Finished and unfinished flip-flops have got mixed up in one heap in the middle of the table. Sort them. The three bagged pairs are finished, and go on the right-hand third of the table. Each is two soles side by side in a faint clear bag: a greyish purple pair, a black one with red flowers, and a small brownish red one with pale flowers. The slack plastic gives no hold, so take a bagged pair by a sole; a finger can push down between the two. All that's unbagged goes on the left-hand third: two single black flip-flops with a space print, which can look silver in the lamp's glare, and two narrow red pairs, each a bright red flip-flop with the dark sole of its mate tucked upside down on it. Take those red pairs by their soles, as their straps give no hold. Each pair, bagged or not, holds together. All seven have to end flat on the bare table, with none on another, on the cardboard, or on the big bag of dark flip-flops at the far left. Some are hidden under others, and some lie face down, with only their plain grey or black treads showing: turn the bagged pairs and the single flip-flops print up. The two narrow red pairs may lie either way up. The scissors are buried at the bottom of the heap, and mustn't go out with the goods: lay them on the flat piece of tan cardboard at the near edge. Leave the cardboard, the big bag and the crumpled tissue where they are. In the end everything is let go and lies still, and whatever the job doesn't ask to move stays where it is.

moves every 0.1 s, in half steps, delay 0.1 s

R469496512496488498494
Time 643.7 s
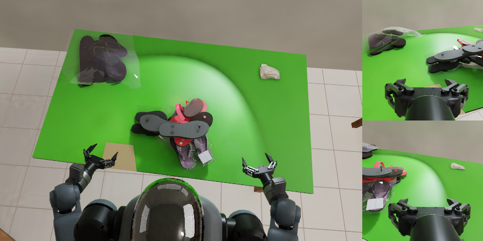C570 R584777313485557581598498520103e576734166 L421782322528560575593502464104e423746178

R437490524492478497494
R408480534491464493495
R394478535487456491500e648480581
R391474519485452491500e665448596
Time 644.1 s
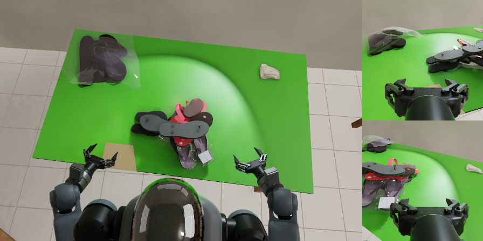C570 R570776318472563573592497538098e589732173 L421782322528560575593502464104e423746178

R394472499485450489500
R399474493485450489500
R403480490485450489500
R410484506485452489500
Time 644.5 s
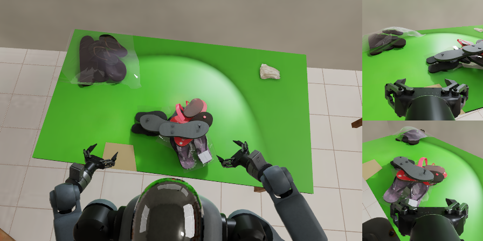C570 R547770318453572551573499569098e622712200 L421782322528560575593502464104e423746178

R415486522485452487500e569326734
R421490547487452487500e512272772
R416498562485452487500
R427506585487454485500e394338747
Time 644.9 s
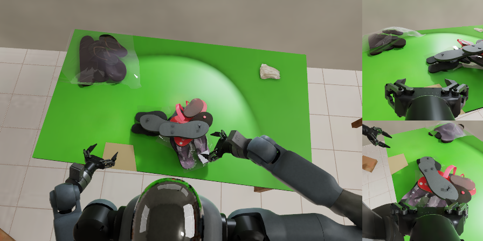C570 R525767324445581519539506592098e628675254 L421782322528560575593502464104e423746178

R414506598487452489500
R416512594487456489500
R412510592489462491500
R422512567491470493500
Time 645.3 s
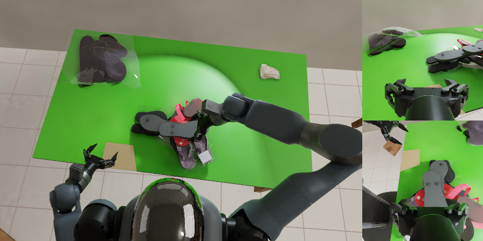C570 R508769338448585494510513599098e607657291 L421782322528560575593502464104e423746178

R433514550494476494500
R466510528496488498500
R491502517
R502500506
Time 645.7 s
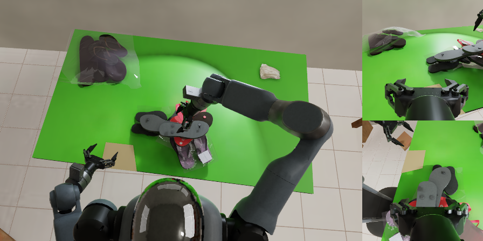C570 R497771345452586483496518598098e589658306 L421782322528560575593502464104e423746178

hold
hold
R490520497502500500500
R477542491504500502500
R469554482504500502500
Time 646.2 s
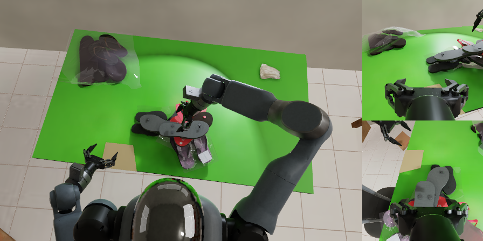C570 R495775346451586485497516599098e589660307 L421782322528560575593502464104e423746178

R467554482504500502500
R469546486
R473542488
R482530495
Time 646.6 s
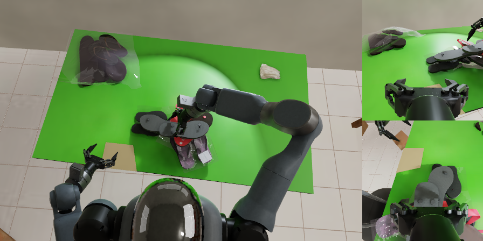C570 R489785343451586486497514599098e586665311 L421782322528560575593502464104e423746178

R486520497
R492508503
R496502500
hold
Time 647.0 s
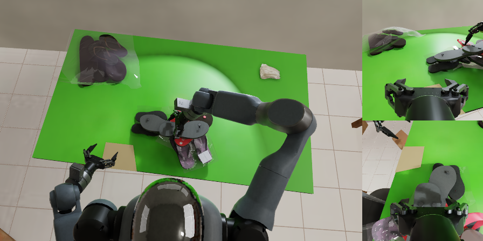C570 R488788343451586486497514599098e584668312 L421782322528560575593502464104e423746178

hold
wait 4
R500498500500500502460 L500500500500500500492
R500500500500500502460 L500500500500500500492
R500502498500500500460 L500500500500500500494
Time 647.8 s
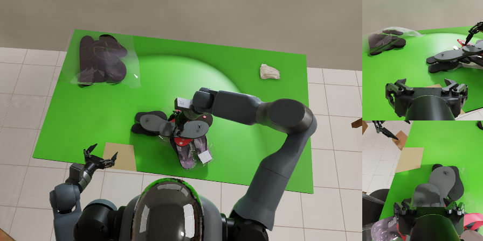C570 R487787343450586487497514599078e585668312 L421782322528560575593502464100e423746178

R500502498500500498460
R500500498500500498460
R500500498500498500460
R500500498500498500460
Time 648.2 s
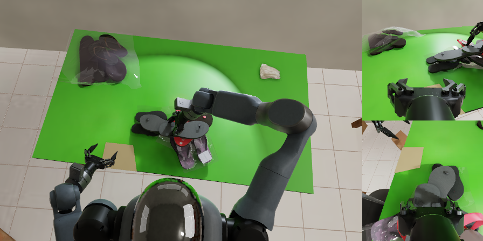C570 R487788343450586487497513599066e585668312 L421782322528560575593502464097e423746178

hold
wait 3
R502466500
R502434500
R492422505512494507490 Le469474490
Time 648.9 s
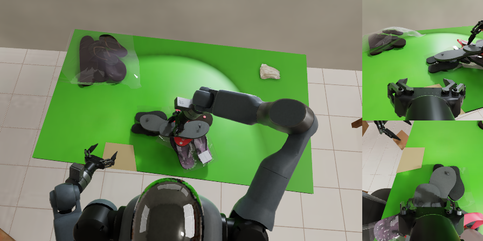C570 R488784343451586486496514599066e585666311 L421782322528560575593502464097e423746177

R488434499521486511490 Le459466487
R490458493531480516490 L502504496
R488472497539476519490
R491484489537474520490 Le472474494
